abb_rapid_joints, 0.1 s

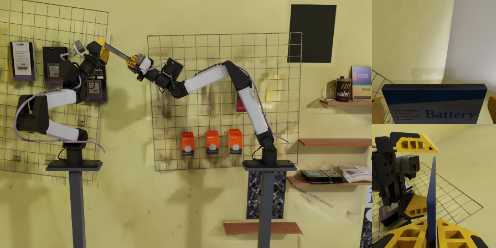R joints 82 115 90 55 1 -70, 87 182 620, 14 85 50, 28 -52 81, 5. L joints -19 24 25 58 28 -69, 101 283 674, 27 -59 76, -94 -1 33, 94. Camera -1370 -4 667, 98 -4 -21, -3 -100 1
T_ROB_R: MoveAbsJ [81.9,115.4,90.3,55.1,1.4,-70.1], vmax, fine, tool0;
T_ROB_R: g_MoveTo 4.9;
T_ROB_L: MoveAbsJ [-19.3,23.6,25.1,57.9,27.6,-68.6], vmax, fine, tool0;
T_ROB_L: g_MoveTo 93.5;

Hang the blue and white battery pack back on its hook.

T_ROB_R: g_MoveTo 0.0;
T_ROB_L: MoveAbsJ [-19.0,24.0,25.1,57.7,27.4,-68.0], vmax, fine, tool0;
T_ROB_L: g_MoveTo 94.0;
